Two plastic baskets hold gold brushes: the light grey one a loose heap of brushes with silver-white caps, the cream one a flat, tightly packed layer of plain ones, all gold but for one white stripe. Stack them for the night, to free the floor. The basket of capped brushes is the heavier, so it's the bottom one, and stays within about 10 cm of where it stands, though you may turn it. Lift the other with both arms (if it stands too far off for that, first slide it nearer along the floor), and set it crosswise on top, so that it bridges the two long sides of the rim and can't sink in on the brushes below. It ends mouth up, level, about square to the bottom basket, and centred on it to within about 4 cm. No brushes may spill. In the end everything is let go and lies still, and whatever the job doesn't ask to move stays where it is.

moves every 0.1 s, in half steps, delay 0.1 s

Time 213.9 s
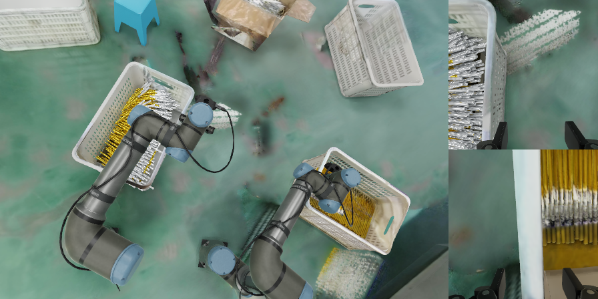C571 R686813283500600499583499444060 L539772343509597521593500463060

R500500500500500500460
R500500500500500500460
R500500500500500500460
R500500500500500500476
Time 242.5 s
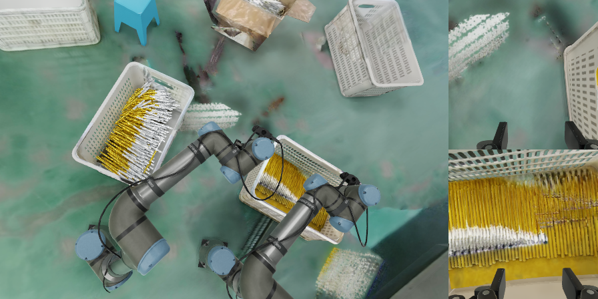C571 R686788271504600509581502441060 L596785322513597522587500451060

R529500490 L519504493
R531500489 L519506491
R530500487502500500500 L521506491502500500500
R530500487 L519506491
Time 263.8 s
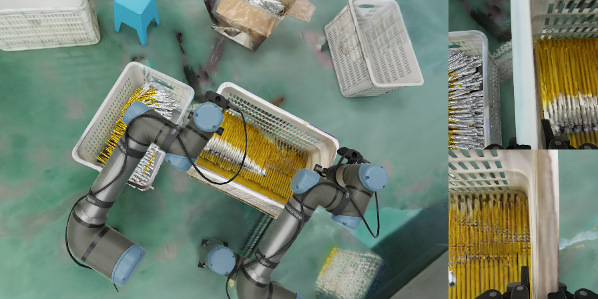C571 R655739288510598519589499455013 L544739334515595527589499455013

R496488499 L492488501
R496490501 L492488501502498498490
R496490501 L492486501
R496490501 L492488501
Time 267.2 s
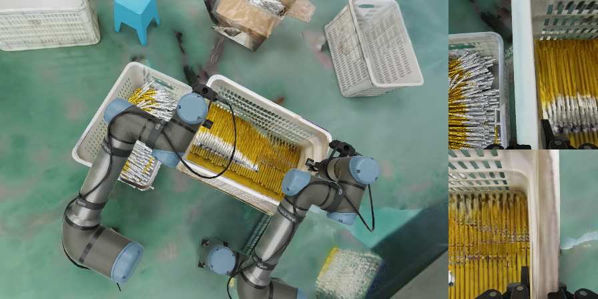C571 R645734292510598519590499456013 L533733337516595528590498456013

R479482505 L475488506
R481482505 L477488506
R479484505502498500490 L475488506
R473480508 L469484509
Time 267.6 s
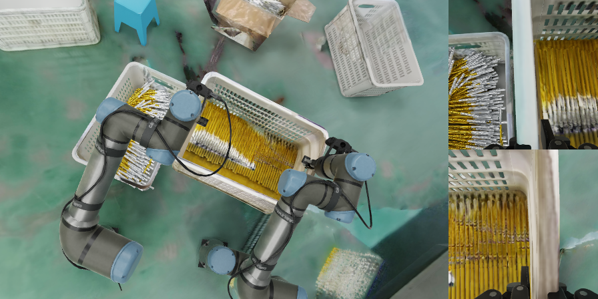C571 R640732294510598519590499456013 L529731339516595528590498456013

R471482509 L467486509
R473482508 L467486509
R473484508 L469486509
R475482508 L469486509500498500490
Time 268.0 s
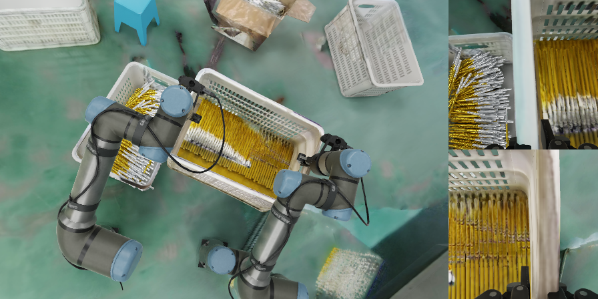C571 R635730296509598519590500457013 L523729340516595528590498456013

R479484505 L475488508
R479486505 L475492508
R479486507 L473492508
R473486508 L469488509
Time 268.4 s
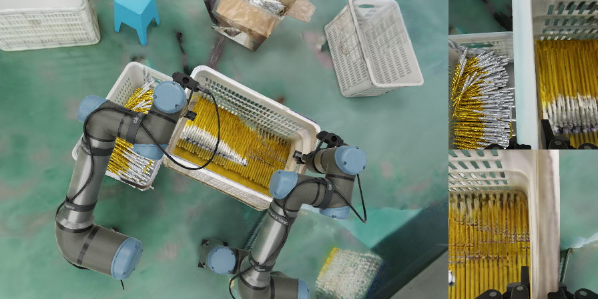C571 R630729298509598519590499457013 L519728342515595528590498457013

R473484508 L469490509
R473486508 L467488509
R473484508 L467488509
R473486508502498498490 L467490509
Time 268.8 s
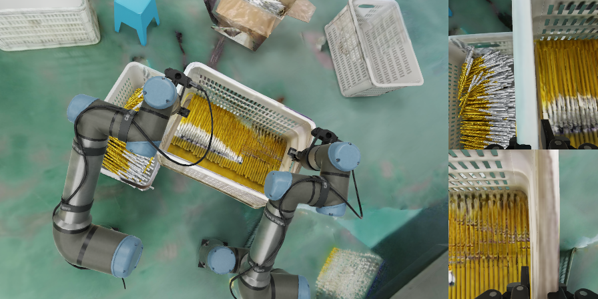C571 R625727300509598519590499457013 L513726344515595528590498457013

R481488507 L475490506
R481488507 L475492506
R479488507 L475492506
R471488509 L467492509502498500490
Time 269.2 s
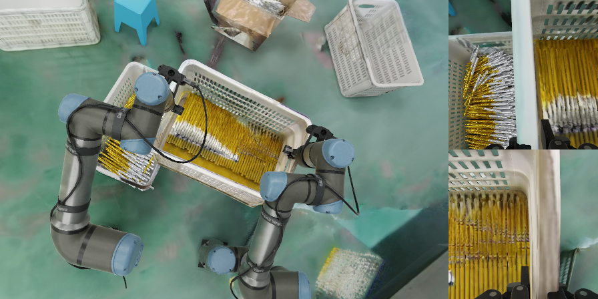C571 R621726302510598519591499458013 L508725345515595528590498457013

R473490508 L467492509
R471490509 L467492509
R473488508 L469492511
R473488508 L467492509
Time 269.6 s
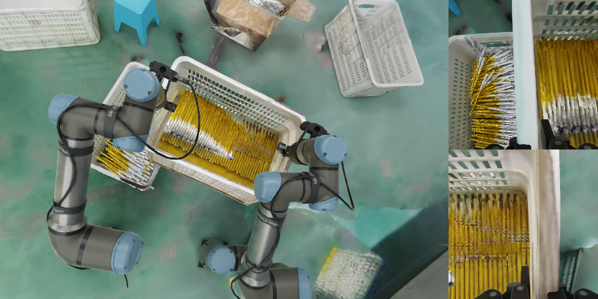C571 R615725304510598519591499458013 L503724347515595528591498458013

R481490507 L475492508
R479492507 L475494508
R479492507 L473494508
R471490509 L467496509
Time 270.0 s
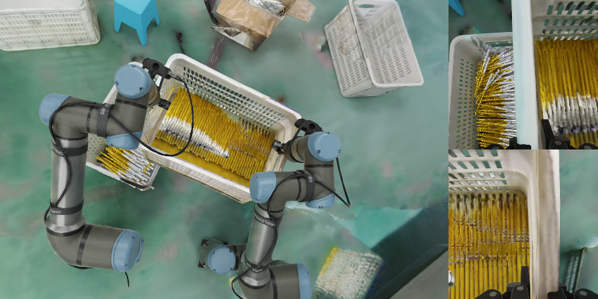C571 R610725306510598519591499458013 L498724348515595528591498458013

R473490508 L467494509500498500490
R473490508502498500490 L467496509
R473492510 L469496509
R473492508 L467498511
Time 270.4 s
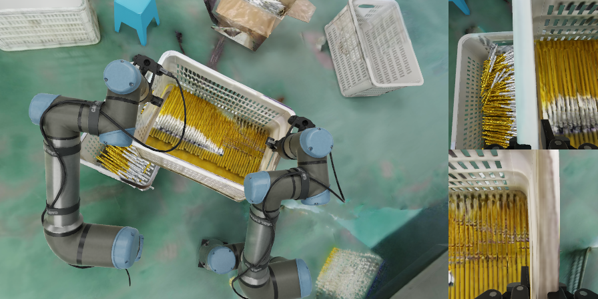C571 R605724308510598519591499459013 L492723350515595528591498458013

R479492505 L475496508
R479494505 L475496508
R479494507 L473496508
R473494510 L467498509
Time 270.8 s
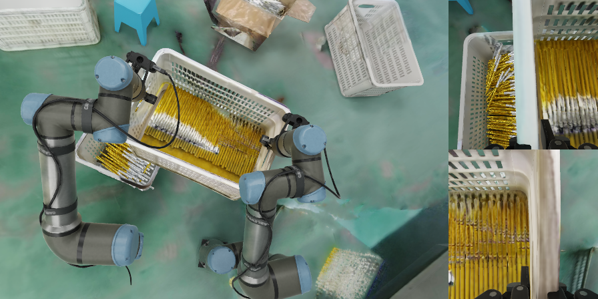C571 R600724309510598519591499459013 L487723352515595528591498458013

R473494510 L467500509
R473494508 L469500509
R473494508 L467500509
R473494508 L467498509
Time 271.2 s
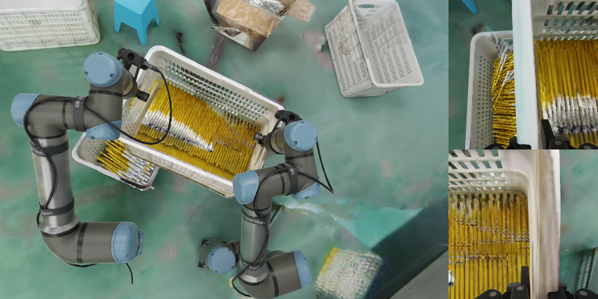C571 R594724311510598519591499459013 L482723353515595528591498458013

R479494507 L475498506500498502490
R481496505 L477500506
R479496507 L475500508
R471496509 L467502511
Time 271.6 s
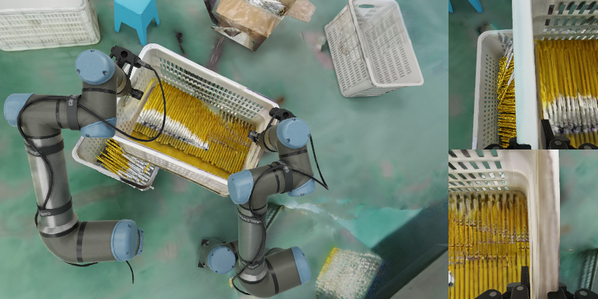C571 R590724313510598519591499459013 L477723354514595528591499459013

R471496510 L467502511
R473496508 L467502511
R473498510502498500490 L469504511
R473498510 L469504511
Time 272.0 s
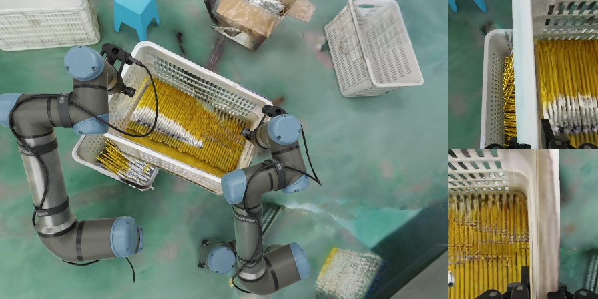C571 R584725315510598519591499459013 L471723356514595528591499459013

R479496507 L475502508
R479496507 L475502510
R479496507 L475504510
R473498510 L470504513
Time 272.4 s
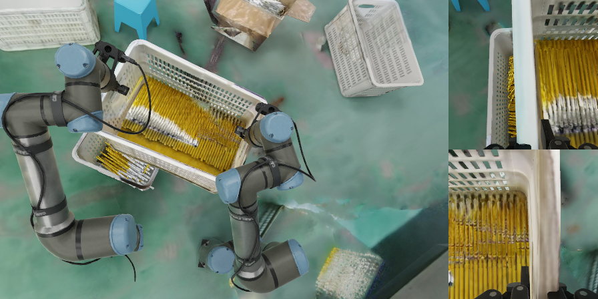C571 R579725317510598519592499460013 L466724358514595528591499459013

R473498510 L470504513
R472498512 L468504513
R471498510 L468504513
R473496510 L468506513500498498490
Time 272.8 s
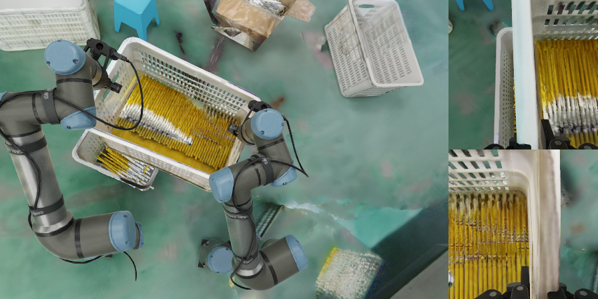C571 R574726319510598519592499460013 L461725360514595528591499459013

R481496507 L477504510
R481496509 L477504510
R479498509 L476506512
R472498512 L468506515
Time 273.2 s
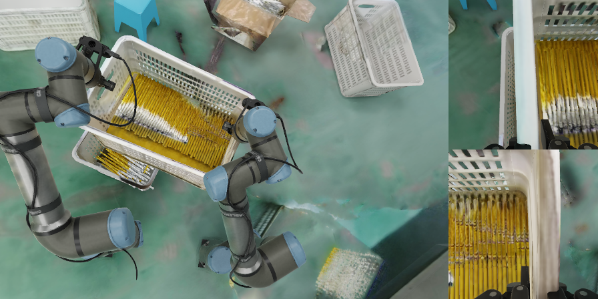C571 R569727320510598519592499460013 L456725361515595528592498460013

R471498510 L470504515
R471498510 L468504515
R473498510 L470504515
R474498512 L470504515
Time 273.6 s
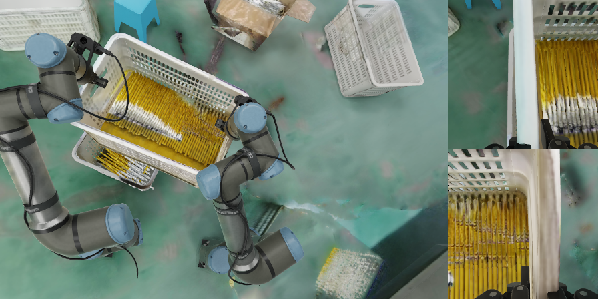C571 R564728323510598519592498460013 L451726364514595528592498460013

R481496509 L477502512
R479496509 L476504512
R479496509 L476504514
R474496512 L470504517
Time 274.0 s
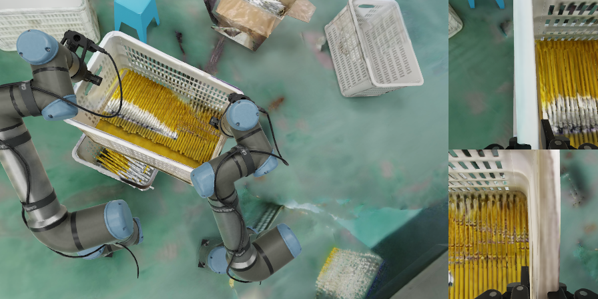C571 R559728325510598519592499460013 L446727366514595528592498460013

R474496512 L472502518
R474496512 L470502517
R473498510 L470504517502502500490
R474498512 L470504517
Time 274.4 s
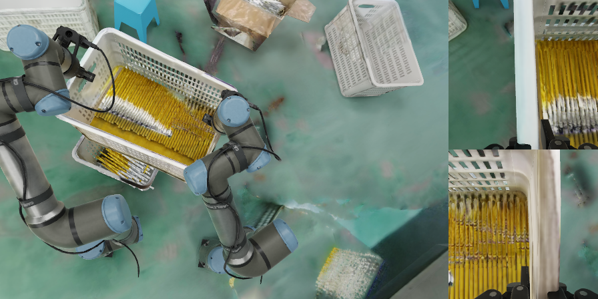C571 R554729327510598519592499460013 L441728368514595528592498460013

R481496509 L478502516
R481498509 L478504516
R479498509 L478506516
R474500512502502502490 L470508519
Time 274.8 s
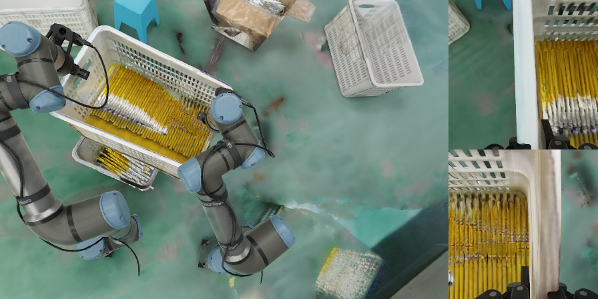C571 R549730329510598519592498460013 L437729371515595529591498459013

R474500514 L473506520
R474502512 L472506518
R476502512 L472506518500502500490
R477500512 L474506518
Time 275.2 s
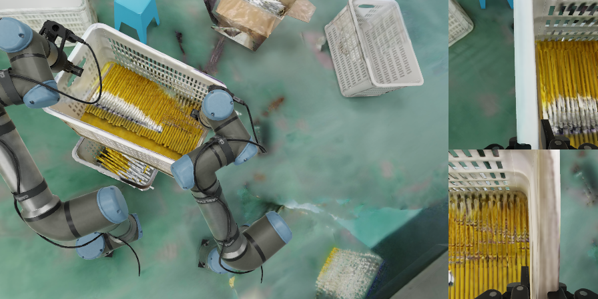C571 R544732331510598519591499459013 L432730374515595528591498459013

R481498511 L478506516
R487502508 L483510511
R491506505 L487512510
R492508503502502500490 L489516510
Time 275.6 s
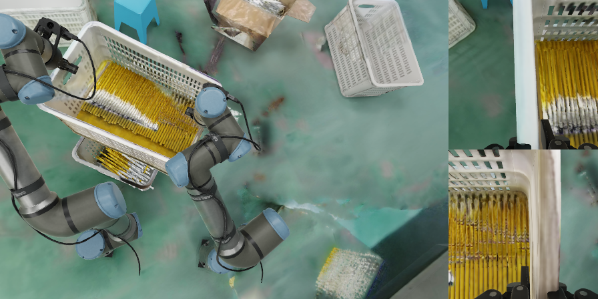C571 R540733333510598519591499459013 L428732376515595528591498458013

R494506501 L491512507
R496504501 L493510505
R496504503 L493508505
R498500500 L495508505
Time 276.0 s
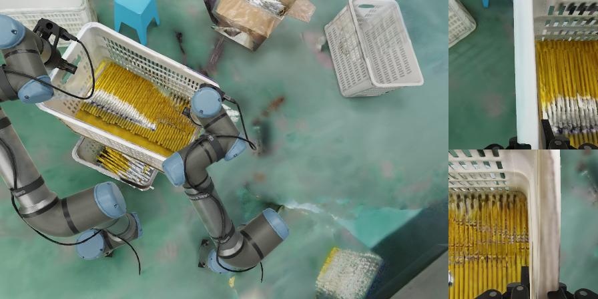C571 R539736334510598519591498459013 L426734377515595528591498458013

R498500500 L495508505
R498500500 L494506503
R498498500 L494504503
R498498500 L494504503
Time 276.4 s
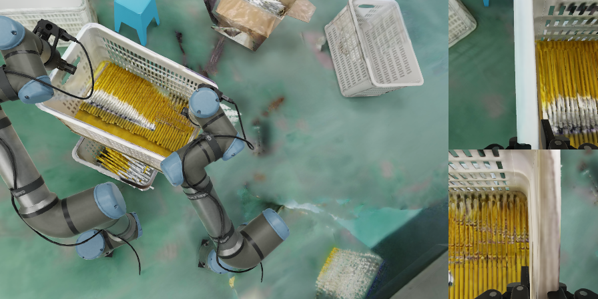C571 R538738335510598519591498459013 L425736378515595528591498458013

R500496500 L497504505
R500496500 L497504505
R500496500 L498502502
L496502503
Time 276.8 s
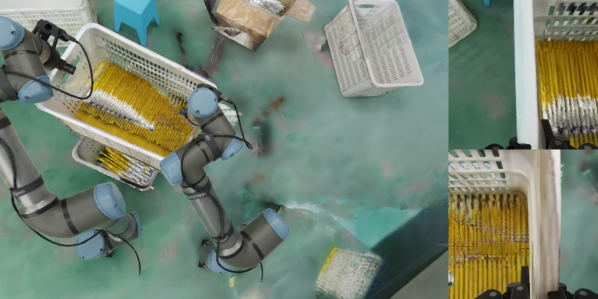C571 R537739335510598519591498459013 L425737378515595528591498458013

R500496498 L496502503
R500496498 L496504503
R498498498 L496506503
R498496500 L496506503
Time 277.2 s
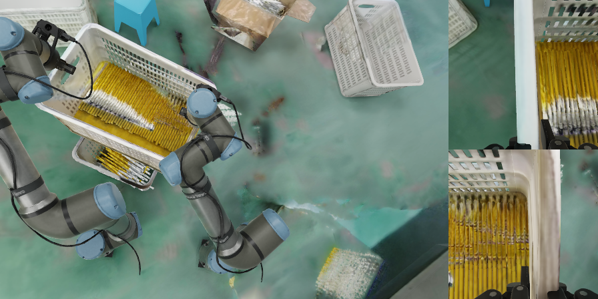C571 R537739335511598519591498459013 L424738379515595528591498458013

R498498500 L494504503
R498498500 L494506501
R498500500 L494506501
R498498498 L494508503
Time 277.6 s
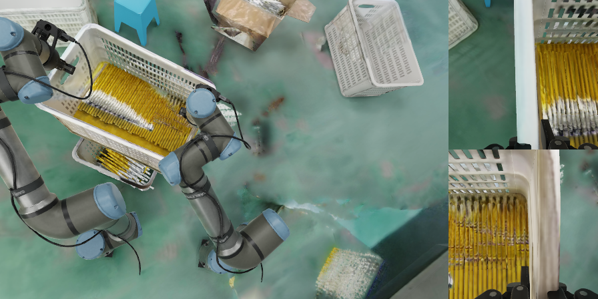C571 R536740336511598519591498459013 L424738379515595529591498458013

L496506501
R500496498 L496506501
R500496498 L496504501
R500496498 L496504501
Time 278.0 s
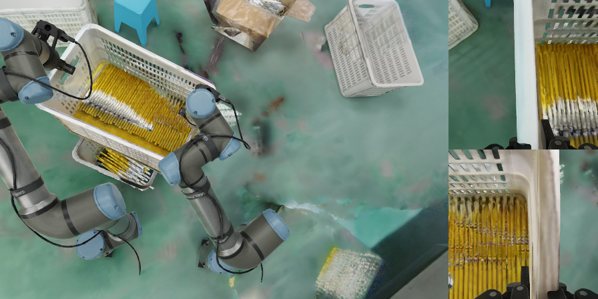C571 R536740336511597520591499459013 L424739379515595529591498458013

R500496498 L496504501
R500496498 L496506501
R500496498 L496506501
R500496498 L496506501
R500496498 L496504501
R500496498 L496504501
R500496498 L496506501
L496506501
L496506501
L498506500
L498506500
R502498500500502500540 L498504500498502500540
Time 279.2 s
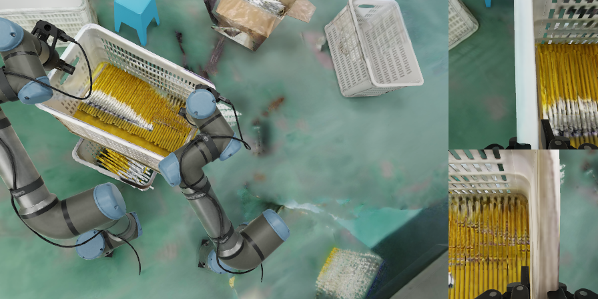C571 R536740335510597520591499459013 L424738379515594529591498458013

R502498500500502500540 L498504500498502500540
R502498500500502500540 L498504500498500500540
R500502500500500500534 L498504500500500500535
R499490496502500498521 L498492498500500500522
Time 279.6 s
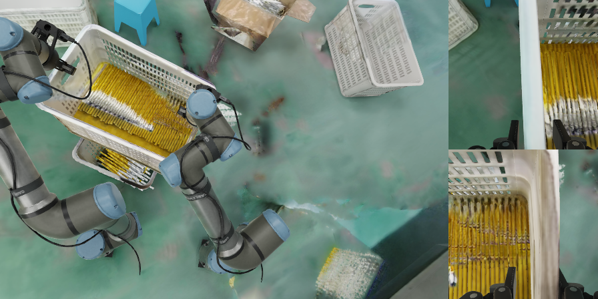C571 R536739335510597520591500458045 L423738379515595529591499458043

R497480494504500497509 L497480494502500498511
R495474493 L497472492
R495476495504500497500 L497476492502500498500
R495476493 L497474492502500498500
